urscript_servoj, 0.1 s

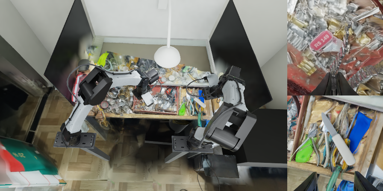R joints -26 75 50 -48 -14 -39, 256 -391 108, 35 10 -93, 26 -97 -1, 41. L joints -51 132 96 -48 -5 89, 292 -35 -8, 12 -2 -99, -63 77 -9, 8. Camera -167 -48 857, 47 0 -88, 3 -100 1
servoj([-0.4606, 1.3100, 0.8655, -0.8429, -0.2476, -0.6812]) # right
rq_move(150) # right
servoj([-0.8976, 2.3037, 1.6702, -0.8439, -0.0791, 1.5559]) # left
rq_move(235) # left

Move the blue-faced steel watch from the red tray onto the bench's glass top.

rq_move(148) # right
servoj([-0.8794, 2.0968, 1.5024, -0.6925, -0.1077, 1.4399]) # left
rq_move(255) # left
